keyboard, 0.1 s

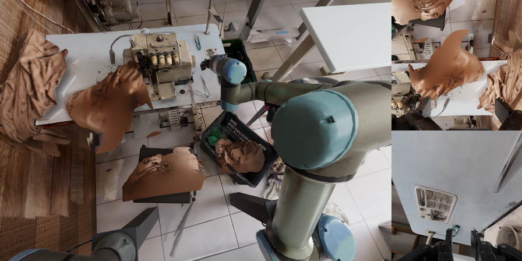R 114 624 581, -19 64 75, -91 17 -38, 29. L -366 266 89, -7 87 49, -99 0 -15, 88. Camera 702, 7 95 30, 100 -8 0

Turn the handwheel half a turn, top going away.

R> a5 r5 s9 i1 q8 l6 x9
